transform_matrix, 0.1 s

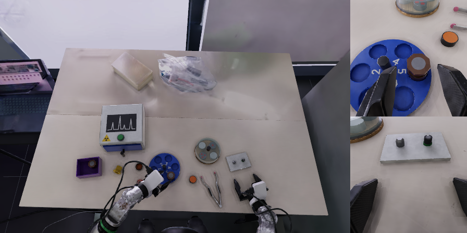R 269 -275 10, 89 26 -37, 26 -96 -5, 81. L 259 52 61, 54 -67 -51, -77 -64 1, 43. Camera 78 15 985, 43 0 -90, 2 -100 0
right matrix: 0.370 0.262 0.891 0.269 0.049 -0.963 0.264 -0.275 0.928 -0.054 -0.369 0.010; gripper: 0.081
left matrix: 0.332 -0.772 0.542 0.259 -0.390 -0.636 -0.666 0.052 0.859 0.009 -0.512 0.061; gripper: 0.043

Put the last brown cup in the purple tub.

right matrix: 0.370 0.262 0.891 0.269 0.049 -0.963 0.263 -0.275 0.928 -0.054 -0.370 0.010
left matrix: 0.326 -0.771 0.547 0.261 -0.384 -0.637 -0.668 0.043 0.864 0.008 -0.504 0.059
